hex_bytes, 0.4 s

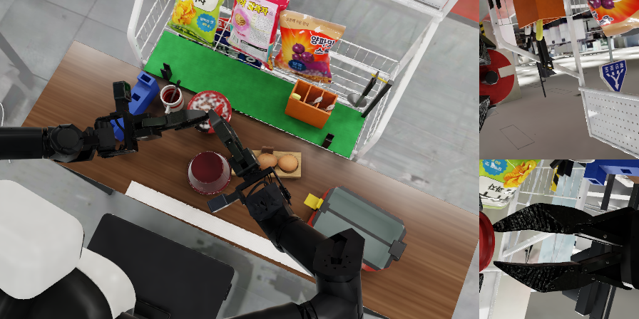R -57 1029 363, -52 -6 85, -18 -97 -19, 57. L -82 1029 360, 97 -17 17, -14 -98 -17, 27. Camera 1249, 0 97 24, 100 0 0

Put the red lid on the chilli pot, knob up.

8008008008008008007FB7FA807896800800800C07
